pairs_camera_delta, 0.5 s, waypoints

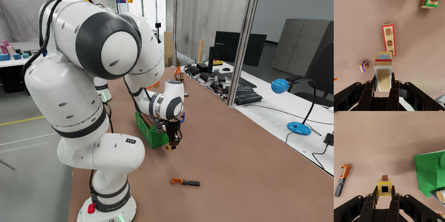R 29 176 870, 0 85 53, -33 -50 80, 32. L -231 -170 1397, -34 72 61, -51 40 -76, 32. Camera 716, 0 -85 -53

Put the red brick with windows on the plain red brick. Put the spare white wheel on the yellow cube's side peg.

R: position x=+0 y=+0 z=+0 grip=-31 | L: position x=-13 y=+4 z=-8 rotation rx=+7.0 ry=-7.1 rz=+2.3 grip=-32
